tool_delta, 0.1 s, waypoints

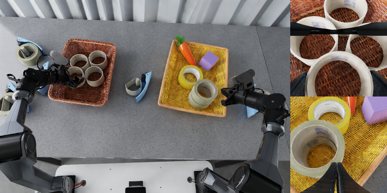R 345 717 343, -35 74 57, 87 4 49, 0. L -283 787 444, 35 75 55, 84 1 -55, 82. Camera 868, 4 92 40, 100 -4 0

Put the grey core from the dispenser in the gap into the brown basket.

R512506494497504498500 L495498508499498500490
